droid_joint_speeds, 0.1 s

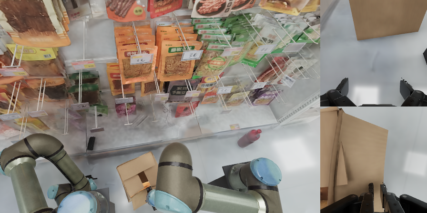R joints 162 -22 122 -192 -94 -28, 18 79 232, 6 1 -100, -98 -19 -6, 14. L joints 119 18 111 -202 -128 -55, 177 432 56, 8 -66 -75, -100 -5 -7, 88. Camera -61 162 1539, 47 -17 -86, -19 -98 9

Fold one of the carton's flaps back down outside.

[-0.09, 0.01, -0.04, 0.05, 0.01, -0.09, 1.00, 0.00, 0.00, 0.00, 0.00, 0.00, 0.00, 0.00]
